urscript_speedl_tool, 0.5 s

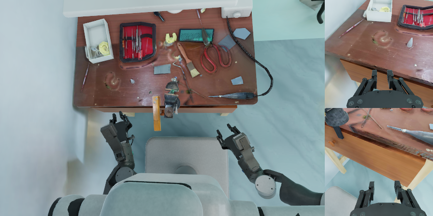R 102 995 60, -42 50 76, 87 0 49, 39. L -307 927 117, -30 40 87, 95 1 32, 20. Camera 973, -14 98 15, 99 14 0

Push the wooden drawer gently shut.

halt
